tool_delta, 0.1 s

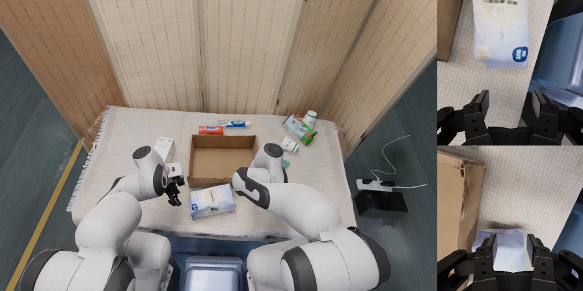R 151 1075 513, -14 99 3, 22 6 -97, 36. L -163 1078 470, 27 96 -9, 22 -15 -96, 51. Camera 1255, 1 82 57, 100 -1 0

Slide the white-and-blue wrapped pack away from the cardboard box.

R493493575498498497499 L494499571501501497499
